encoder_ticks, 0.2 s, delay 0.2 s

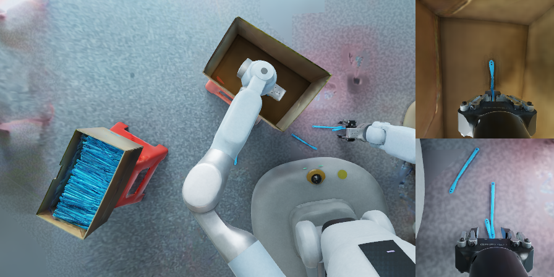R joints -18 73 -108 41 60 -1 -6, 279 -191 19, 4 20 -98, 98 -21 -1, 52. L joints -9 -62 66 -61 15 -7 64, 542 177 338, 1 -1 -100, -71 70 -1, 5. Camera 478 250 1515, -9 11 -99, -19 -98 -10
1845,2874,815,2516,2727,2041,1983,52,1945,1340,2795,1352,2217,1972,2774,5

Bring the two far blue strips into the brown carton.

1825,2877,850,2488,2699,2039,1969,53,1945,1340,2795,1352,2217,1972,2774,0
